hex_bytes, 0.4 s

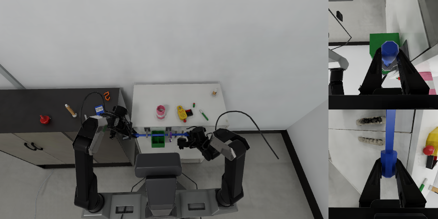R 146 976 417, -32 68 66, -1 -70 71, 22. L -161 969 409, 50 86 3, -2 -2 100, 22. Camera 958, 1 86 52, 100 -1 0

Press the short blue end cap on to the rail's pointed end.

8118088057F481880FA768097FB7F78047F880098E
